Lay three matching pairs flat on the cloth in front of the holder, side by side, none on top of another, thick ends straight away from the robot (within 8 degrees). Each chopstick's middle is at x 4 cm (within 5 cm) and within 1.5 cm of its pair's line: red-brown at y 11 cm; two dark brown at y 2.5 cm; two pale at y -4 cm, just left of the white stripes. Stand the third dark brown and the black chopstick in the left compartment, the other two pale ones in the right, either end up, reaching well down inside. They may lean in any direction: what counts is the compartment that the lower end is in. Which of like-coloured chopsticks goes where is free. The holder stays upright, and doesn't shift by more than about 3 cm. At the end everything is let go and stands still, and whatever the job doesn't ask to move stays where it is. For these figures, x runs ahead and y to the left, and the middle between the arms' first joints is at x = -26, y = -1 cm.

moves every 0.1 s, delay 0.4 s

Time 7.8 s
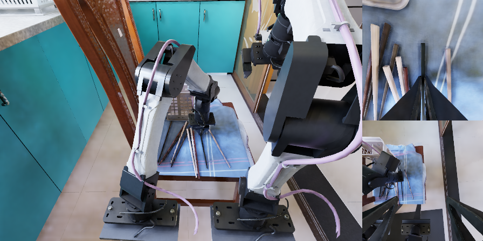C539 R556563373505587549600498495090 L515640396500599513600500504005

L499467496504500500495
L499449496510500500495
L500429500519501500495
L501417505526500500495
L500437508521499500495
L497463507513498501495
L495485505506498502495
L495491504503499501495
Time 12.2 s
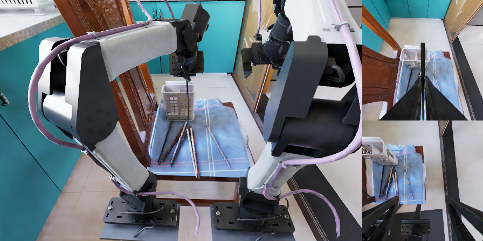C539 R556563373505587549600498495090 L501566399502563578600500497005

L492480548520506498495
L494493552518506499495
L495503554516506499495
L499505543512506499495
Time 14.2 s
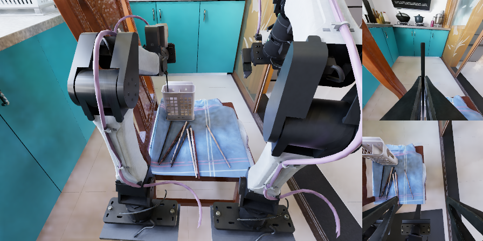C539 R556563373505587549600498495090 L480561438504512599600499496005

L504526501506502499495
L504521501506502499495
L503518500506503499495
L504522499504503499495
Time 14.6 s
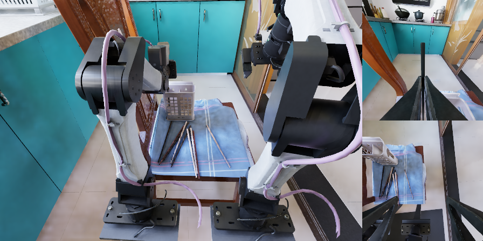C539 R556563373505587549600498495090 L480577437504514599600499496005

L504525499503503500495
L504521499502502500495
L504518499503502500495
L504516498502502499495
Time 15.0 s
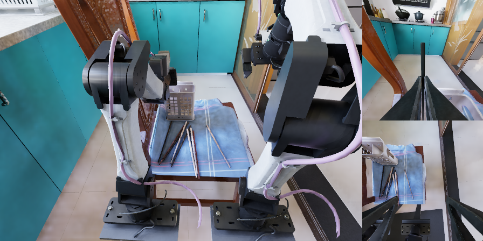C539 R556563373505587549600498495090 L480583437504511599600499496005

L503517498502502499495
L503519498
L503520498
L504519498
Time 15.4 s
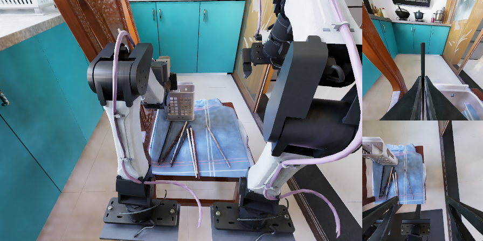C539 R556563373505587549600498495090 L480587437504510599600499496005

L504516498
L503512498
L503511498
L503512498
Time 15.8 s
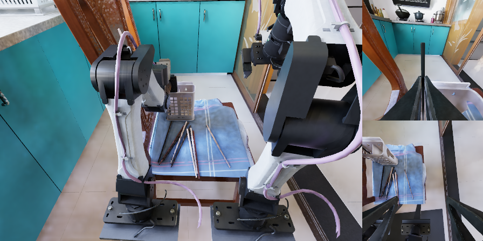C539 R556563373505587549600498495090 L480590437504510599600499496005

L504513498
L502511498
L502505499
L502498500
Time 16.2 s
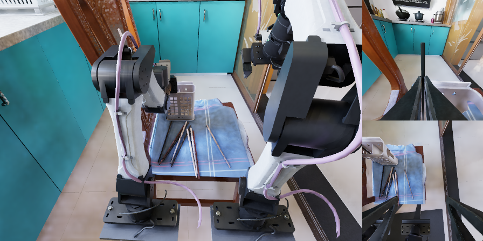C539 R556563373505587549600498495090 L480590437504509600600499496005

L502499500
hold
hold
L500502500
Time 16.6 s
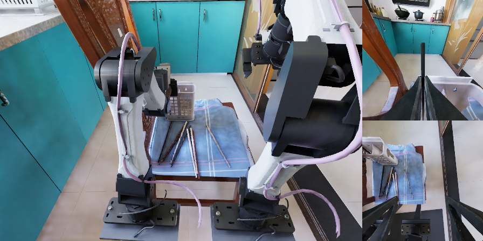C539 R556563373505587549600498495090 L480593436505509599600499495005

hold
hold
L500501500499500500514
L500501500499500500511
